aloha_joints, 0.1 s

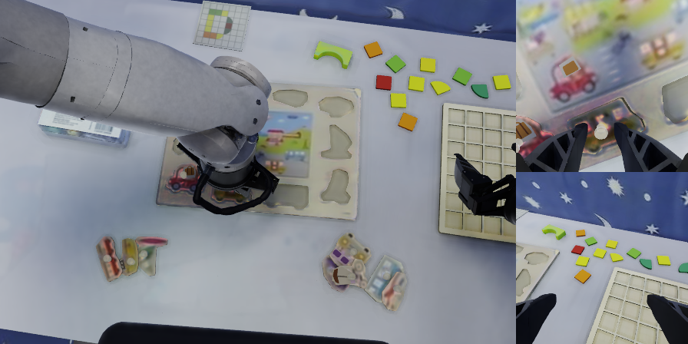R joints -114 -83 124 -133 -10 49 55, 353 -297 132, 77 24 -59, 27 -96 -3, 82. L joints -14 -73 46 -103 -160 25 42, 325 59 24, -2 0 -100, -39 -92 1, 24. Camera 81 -4 794, 33 2 -94, 7 -100 0
[-0.244, -1.266, 0.810, -1.805, -2.801, 0.430, 0.733, 0.29, -1.993, -1.450, 2.157, -2.318, -0.176, 0.859, 0.959, 1.00]

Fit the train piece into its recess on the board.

[-0.283, -1.252, 0.798, -1.834, -2.829, 0.444, 0.749, 0.29, -1.993, -1.450, 2.157, -2.318, -0.176, 0.859, 0.959, 1.00]
